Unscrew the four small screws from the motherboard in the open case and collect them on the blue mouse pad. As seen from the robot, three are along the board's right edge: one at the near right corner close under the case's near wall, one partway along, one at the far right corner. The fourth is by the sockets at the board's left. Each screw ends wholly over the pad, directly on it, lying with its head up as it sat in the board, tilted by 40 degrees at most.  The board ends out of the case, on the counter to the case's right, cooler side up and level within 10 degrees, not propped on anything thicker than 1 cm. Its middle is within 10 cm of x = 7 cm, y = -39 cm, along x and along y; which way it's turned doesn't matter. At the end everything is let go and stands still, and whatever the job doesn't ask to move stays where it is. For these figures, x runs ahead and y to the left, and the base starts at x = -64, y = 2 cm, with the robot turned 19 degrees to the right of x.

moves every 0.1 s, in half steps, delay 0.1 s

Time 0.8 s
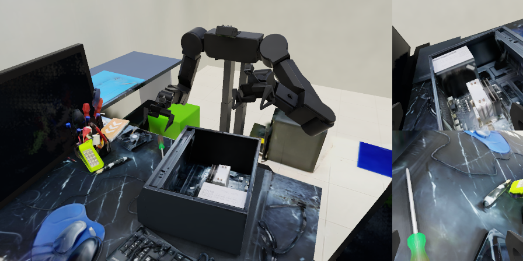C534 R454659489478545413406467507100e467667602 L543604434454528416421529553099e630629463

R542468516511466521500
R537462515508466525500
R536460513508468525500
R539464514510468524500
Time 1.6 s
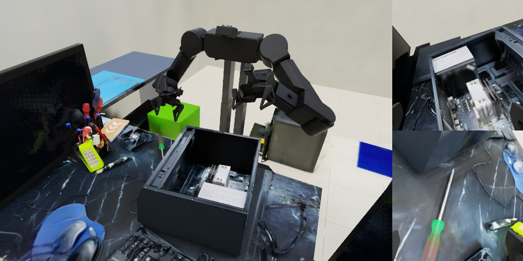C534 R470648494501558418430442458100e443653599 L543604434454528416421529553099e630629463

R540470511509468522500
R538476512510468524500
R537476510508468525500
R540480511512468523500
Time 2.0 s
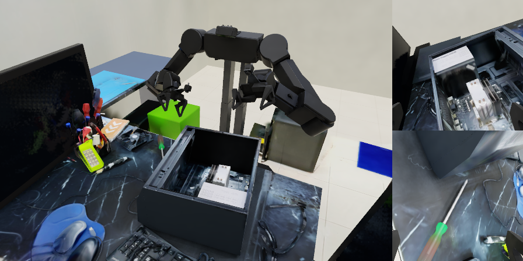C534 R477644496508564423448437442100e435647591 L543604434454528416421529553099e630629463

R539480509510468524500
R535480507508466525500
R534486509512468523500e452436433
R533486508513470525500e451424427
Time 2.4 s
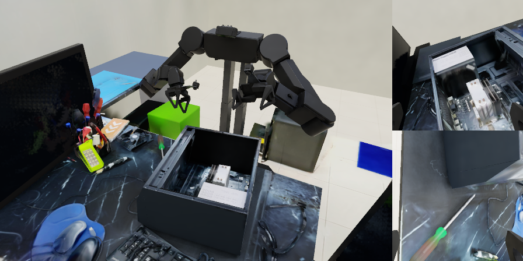C534 R486641497514572432475437427100e427637576 L543604434454528416421529553099e630629463

R532488510512468528500
R539488509510466524500
R542490507511468521500e479430416
R547486500510468520500e484420405
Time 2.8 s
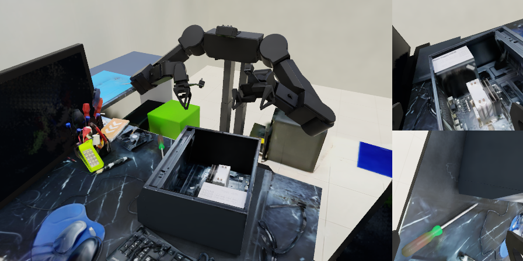C534 R491639499514579440498440420100e422626563 L543604434454528416421529553099e630629463

R541488506512466523500
R545492504512466523500
R546494501514468522500e507406401
R538488499513468525500e513390403
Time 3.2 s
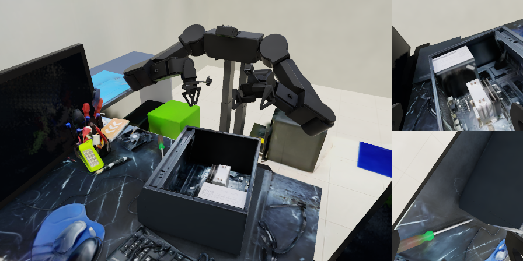C534 R500636500514586450526448418100e422611545 L543604434454528416421529553099e630629463

R536490499513468525500
R541494501512470523500
R541494501512470523500e544408416
R537490501513468525500e552398421
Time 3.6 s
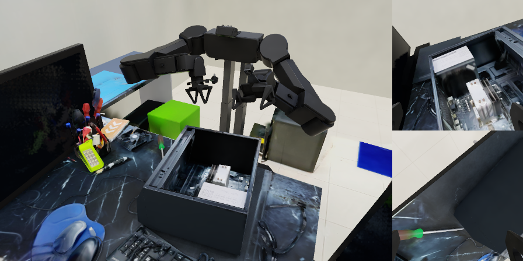C534 R509633501509592462554463424100e429591526 L543604434454528416421529553099e630629463

R535488498511470526500
R538492499512472523500
R538492500512470523500e576404438
R532490497509474522500e577394449
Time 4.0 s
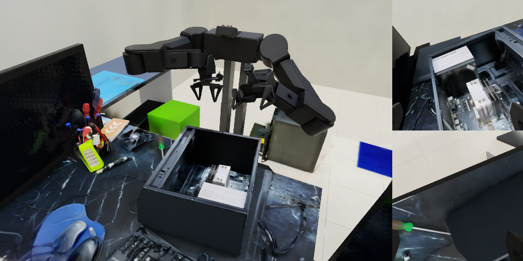C534 R516632503505596472572477434100e439576514 L543604434454528416421529553099e630629463

R520488492506478524500
R521496498508484516500
R513504500507492510500e542448485
R511498499505492509500e542434494
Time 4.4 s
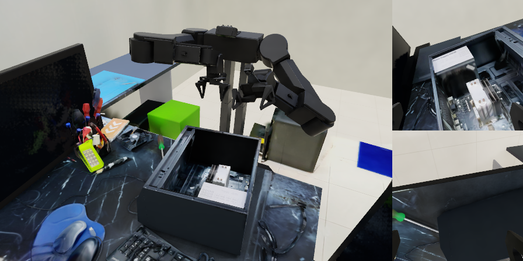C534 R520630503498597476582489444100e451561507 L543604434454528416421529553099e630629463

R504492491500490513500
R514498497504488512500
R515502499505490509500e549456490
R514498502506490511500e549450495
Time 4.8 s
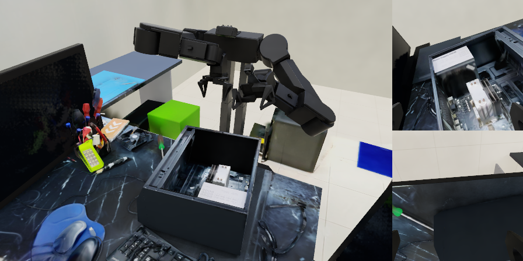C534 R523630503494597478587495451100e458553506 L543604434454528416421529553099e630629463

R503492492499494512500
R504500498
R500504500
R499504503
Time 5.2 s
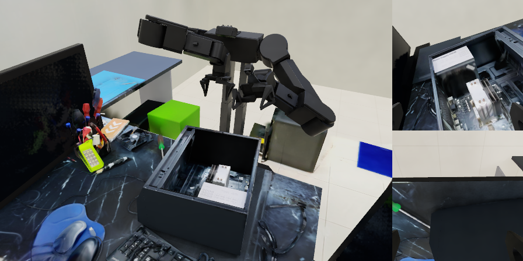C534 R523628501491597477588497453100e462549506 L543604434454528416421529553099e630629463

R499504503
R499504503
hold
hold
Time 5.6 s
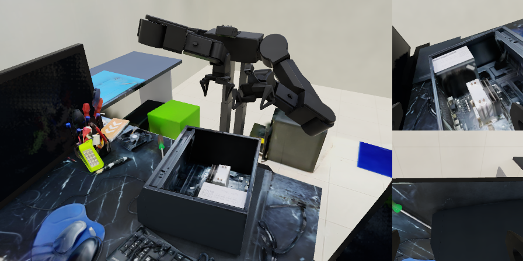C534 R523629502491597478588497452100e462549505 L543604434454528416421529553099e630629463

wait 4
B505501501
B510502502
B515503503
B518505504
B520505504
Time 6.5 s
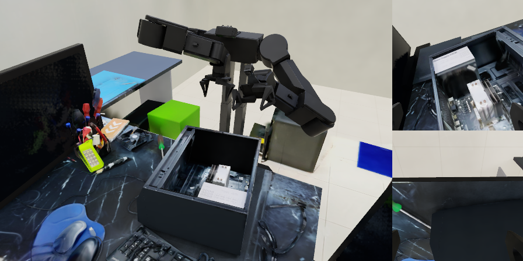C534 R523629499491597478588498453100e462549503 L543604432454528416420529553099e630629461

B520506504
B520505504
B520505505
B520505505
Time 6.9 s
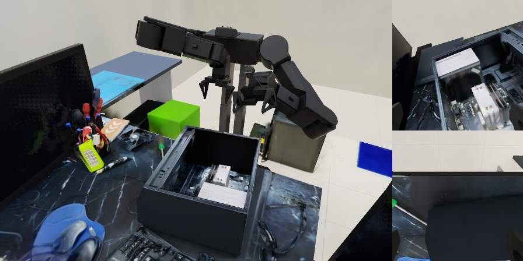C534 R522629494491597478589498454100e461549497 L543604427455528415420529552099e630629457

B520505505
B520506504
B520506504
B520506504
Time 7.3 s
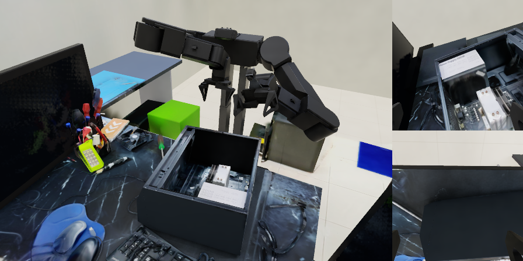C534 R522629488491597478589498455100e460549491 L543604421456528415419529551099e630629452

B520505504
B520505504
B520505505
B520505505
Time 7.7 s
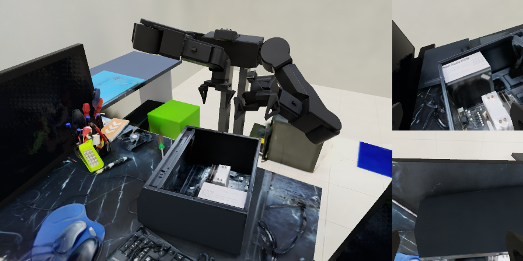C534 R521629483491597478589498455100e460549485 L543604416457528414419529551099e630629448

B520505505
B520505504
B520505504
B520506504
